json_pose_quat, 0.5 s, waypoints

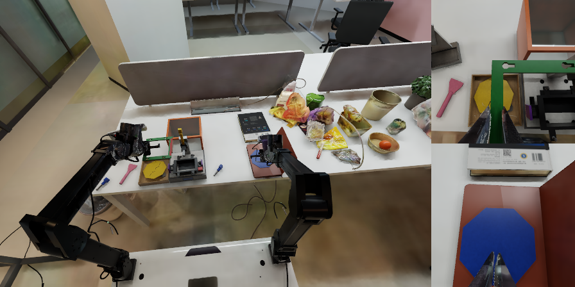R 430 -345 81, 61 -3 -79, -2 -100 2, 0. L 422 224 229, 64 1 -77, 2 -100 0, 14. Camera -89 -68 831, 64 -3 -77, -9 -100 -3
{"right": {"position": [0.430, -0.345, 0.081], "rotation": [0.015, 0.947, -0.007, 0.320], "gripper": 0.000}, "left": {"position": [0.422, 0.224, 0.229], "rotation": [0.003, -0.940, -0.007, -0.341], "gripper": 0.014}}

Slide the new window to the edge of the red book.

{"right": {"position": [0.434, -0.340, 0.081], "rotation": [0.000, 0.946, -0.001, 0.324]}, "left": {"position": [0.422, 0.225, 0.230], "rotation": [0.004, -0.940, -0.007, -0.341], "gripper": 0.000}}
